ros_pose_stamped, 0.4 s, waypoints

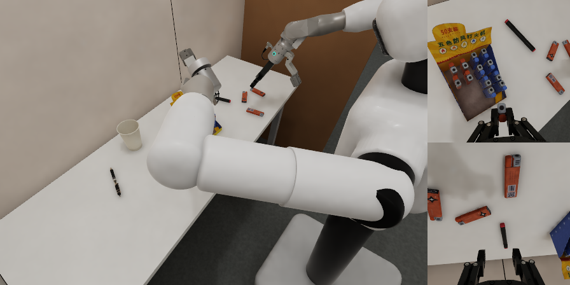R 513 -287 134, 44 16 -89, -17 98 9, 39. L 538 11 200, 41 -46 -79, -42 -86 29, 12. Camera 64 535 750, 44 -51 -74, -77 -64 -1
right_pose: {position: {x: 0.5132, y: -0.2872, z: 0.1338}, orientation: {x: -0.074, y: 0.968, z: 0.063, w: 0.230}}
right_gripper: {position: 0.0389}
left_pose: {position: {x: 0.5383, y: 0.0110, z: 0.1999}, orientation: {x: 0.930, y: -0.169, z: 0.256, w: 0.202}}
left_gripper: {position: 0.0116}

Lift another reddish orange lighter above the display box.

right_pose: {position: {x: 0.5303, y: -0.3451, z: 0.1103}, orientation: {x: -0.030, y: 0.984, z: 0.041, w: 0.170}}
right_gripper: {position: 0.0401}
left_pose: {position: {x: 0.5436, y: 0.0195, z: 0.1928}, orientation: {x: 0.939, y: -0.113, z: 0.296, w: 0.134}}
left_gripper: {position: 0.0000}
